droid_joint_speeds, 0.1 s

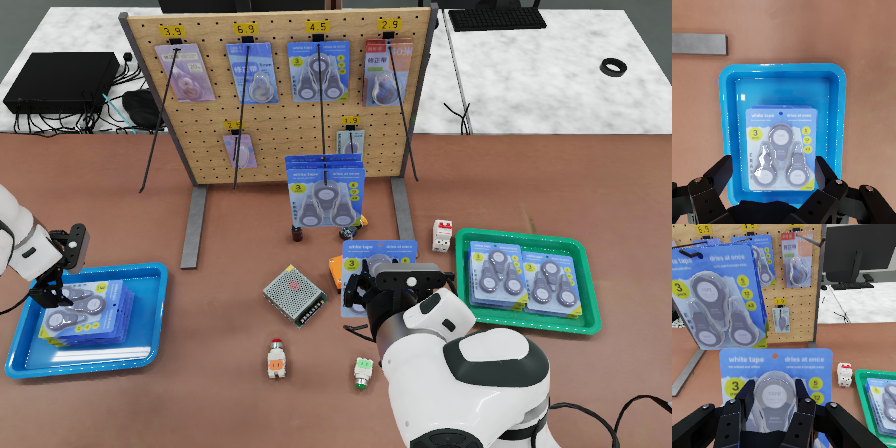R joints 1 -35 60 -143 -46 152 101, 339 -78 351, 86 6 -50, 5 -100 -4, 47. L joints -4 -22 7 -156 4 136 85, 384 545 186, 0 0 -100, -100 -8 0, 89. Camera -4 -2 1010, 55 0 -84, 0 -100 0

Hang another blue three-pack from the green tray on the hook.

[-0.46, -0.16, 0.60, 0.55, -0.10, -0.29, 0.19, 0.92, 0.00, 0.00, 0.00, 0.00, 0.00, 0.00, 0.00, 0.01]
